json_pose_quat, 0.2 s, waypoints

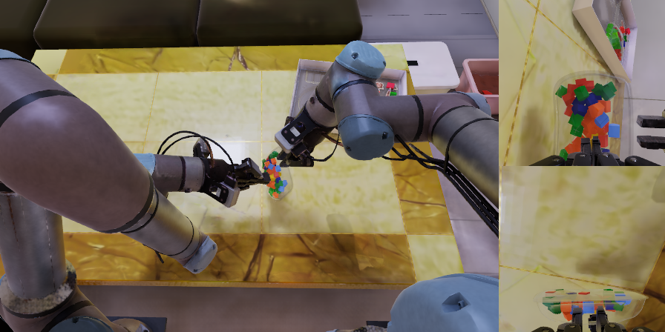R 411 -45 150, -9 39 -92, -98 -21 1, 16. L 385 1 106, 21 -84 -50, 12 -49 86, 4. Camera 1 -1 857, 49 5 -87, 2 -100 -4
{"right": {"position": [0.411, -0.045, 0.150], "rotation": [0.126, -0.763, 0.614, 0.161], "gripper": 0.016}, "left": {"position": [0.385, 0.001, 0.106], "rotation": [0.494, 0.861, 0.103, 0.060], "gripper": 0.004}}

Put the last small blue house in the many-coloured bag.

{"right": {"position": [0.414, -0.059, 0.181], "gripper": 0.022}, "left": {"gripper": 0.000}}
